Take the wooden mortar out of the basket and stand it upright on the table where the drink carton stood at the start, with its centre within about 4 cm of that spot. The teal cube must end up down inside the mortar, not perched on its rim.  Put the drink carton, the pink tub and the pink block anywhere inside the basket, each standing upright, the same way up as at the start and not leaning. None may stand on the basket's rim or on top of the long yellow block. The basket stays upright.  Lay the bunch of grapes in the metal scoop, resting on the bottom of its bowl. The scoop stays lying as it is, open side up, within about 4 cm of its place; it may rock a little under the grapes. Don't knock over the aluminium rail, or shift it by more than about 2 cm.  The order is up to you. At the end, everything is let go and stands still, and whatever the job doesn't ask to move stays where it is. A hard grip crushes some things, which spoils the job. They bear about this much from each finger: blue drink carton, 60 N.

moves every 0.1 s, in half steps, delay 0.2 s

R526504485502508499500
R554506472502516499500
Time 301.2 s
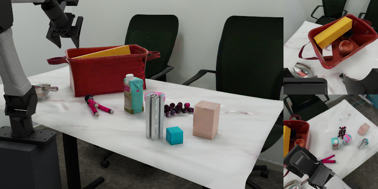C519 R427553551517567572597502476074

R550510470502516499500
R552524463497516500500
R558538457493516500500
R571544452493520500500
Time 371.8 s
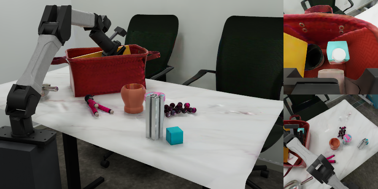C519 R470587592560575527538503408057

R502534503
R502534503
R504534502
R502534503
R502534503
R502534503
R502532503
R502534503
R501528502
R502520503
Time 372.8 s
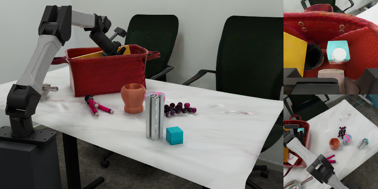C519 R470589592560575527539502408057

R502516503
R502516503
R502516503
R502516503
R501514502
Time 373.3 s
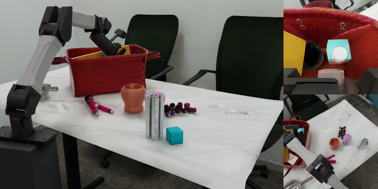C519 R470590592560576527539502408057

R503510500
hold
hold
hold
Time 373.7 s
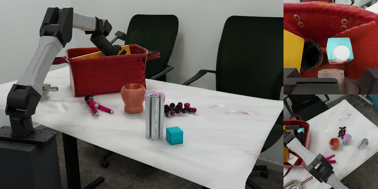C519 R470592592559576526539501408057

hold
R501498502502502499518
R500498500502502499518
R500498500500502500517
hold
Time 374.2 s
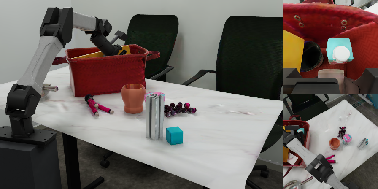C519 R471592593560576526538501408066

hold
R496500498
R499474508507500500500
R503450520515500496500
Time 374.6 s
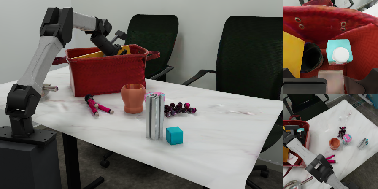C519 R471592592561575525538500408074

R498418517515498496500
R494390512514498495500
R484364499514496492500
R481346494514496489500
